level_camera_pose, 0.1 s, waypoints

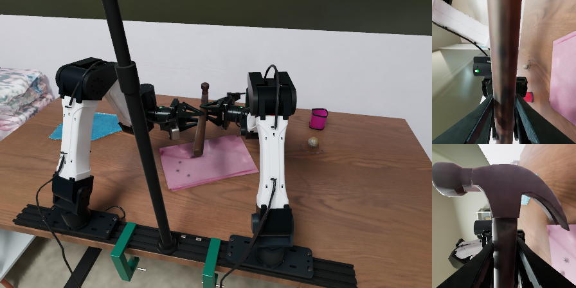R -40 491 797, -96 1 28, 0 100 -1, 28. L -54 490 742, 99 0 -12, -1 100 -2, 28. Camera 655, 0 63 78, 100 0 0
R490623449404501528500600499028 L486622435599500488499600498028

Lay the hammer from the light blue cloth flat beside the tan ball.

R491622449404501529501600499000 L486622435599502488498600498000
